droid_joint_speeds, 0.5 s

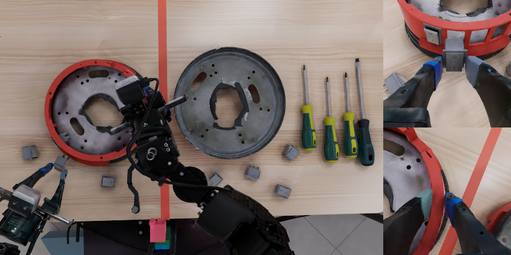R joints 33 2 -61 55 32 -26 -30, 375 40 70, 64 21 -74, 39 -92 8, 13. L joints 2 -64 67 80 -53 6 -38, 213 219 69, 78 -40 -49, -47 -88 -3, 24. Camera 296 -39 808, 0 -4 -100, -2 -100 4

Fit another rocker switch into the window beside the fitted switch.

[0.00, 0.00, 0.00, 0.00, 0.00, 0.01, 0.00, 1.00, -0.03, 0.03, -0.01, 0.01, 0.01, 0.00, 0.05, 1.00]
